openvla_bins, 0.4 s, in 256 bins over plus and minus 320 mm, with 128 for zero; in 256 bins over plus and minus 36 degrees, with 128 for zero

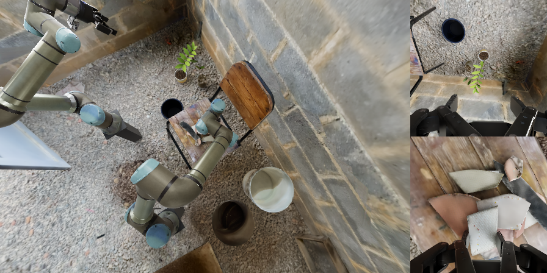R 17 -89 1191, -17 23 96, -98 -4 -17, 47. L -469 -553 871, 42 -10 90, -56 -81 17, 87. Camera 1620, -1 -19 -98

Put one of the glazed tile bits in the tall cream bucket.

128 128 127 130 129 128 21 128 128 128 128 128 128 255
